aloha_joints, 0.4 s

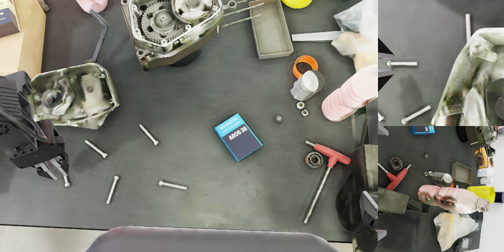R joints 56 -8 -41 -159 -22 50 33, 256 -322 143, 78 24 -58, 28 -96 -3, 107. L joints 61 118 24 -115 175 26 51, 264 282 48, -28 -13 -95, 40 -92 1, 15. Camera 148 14 778, 29 2 -96, 5 -100 0
[1.063, 2.067, 0.416, -2.004, 3.059, 0.458, 0.883, 0.14, 0.970, -0.138, -0.711, -2.783, -0.389, 0.873, 0.574, 1.00]

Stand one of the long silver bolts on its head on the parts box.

[1.202, 2.082, 0.490, -1.947, 3.010, 0.446, 0.849, 0.13, 0.970, -0.138, -0.711, -2.783, -0.389, 0.873, 0.574, 1.00]
